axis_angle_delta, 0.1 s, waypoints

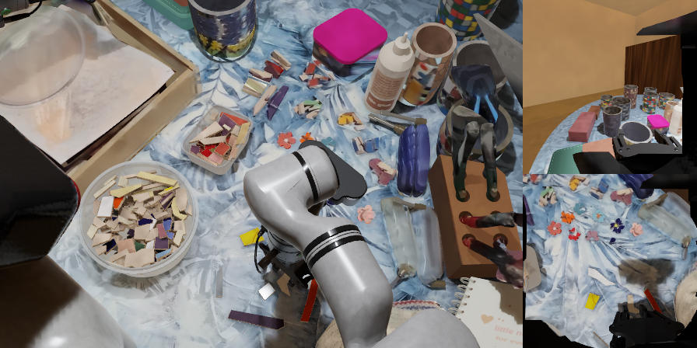R 288 -125 38, 0 -1 -100, -6 -100 1, 25. L 426 311 241, 92 -29 -27, -30 -95 1, 62. Camera 70 -263 959, 31 27 -91, 65 -76 0

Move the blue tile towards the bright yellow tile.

right position: 0.5 0.0 -2.0; rotation: -0.49 0.60 -0.63 0.2; gripper: 2.5
